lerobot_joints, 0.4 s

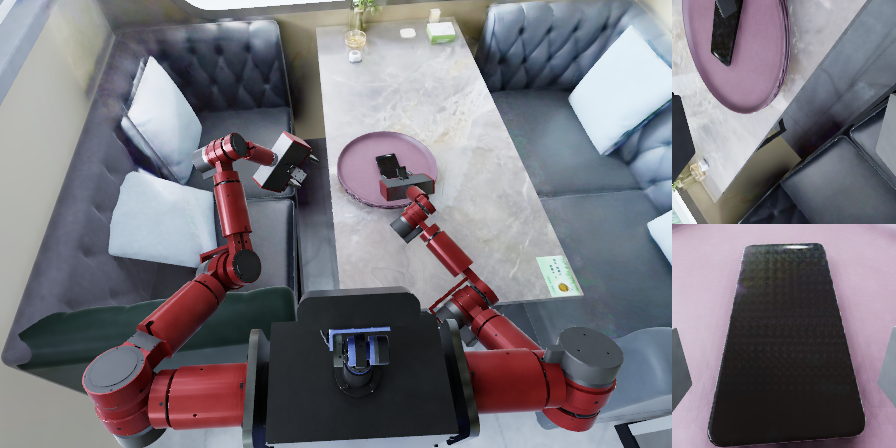R joints 153 -110 58 39 -9 -52 -145, 700 -192 363, 83 13 -55, 15 -99 0, 78. L joints -157 -118 -121 61 11 -95 -35, 599 102 530, 40 -48 -78, -47 62 -63, 78. Camera -151 31 1366, 56 -1 -83, -5 -100 -2
{"right_j1.pos": 153.4, "right_j2.pos": -110.0, "right_j3.pos": 57.8, "right_j4.pos": 39.0, "right_j5.pos": -8.7, "right_j6.pos": -52.2, "right_j7.pos": -144.7, "right_grip.pos": 100, "left_j1.pos": -157.3, "left_j2.pos": -117.6, "left_j3.pos": -121.1, "left_j4.pos": 61.0, "left_j5.pos": 11.1, "left_j6.pos": -94.9, "left_j7.pos": -35.5, "left_grip.pos": 100}

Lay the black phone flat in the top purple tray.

{"right_j1.pos": 153.8, "right_j2.pos": -109.7, "right_j3.pos": 58.3, "right_j4.pos": 43.4, "right_j5.pos": -7.8, "right_j6.pos": -56.6, "right_j7.pos": -146.2, "right_grip.pos": 100, "left_j1.pos": -157.3, "left_j2.pos": -117.6, "left_j3.pos": -121.1, "left_j4.pos": 61.0, "left_j5.pos": 11.1, "left_j6.pos": -94.9, "left_j7.pos": -35.5, "left_grip.pos": 100}
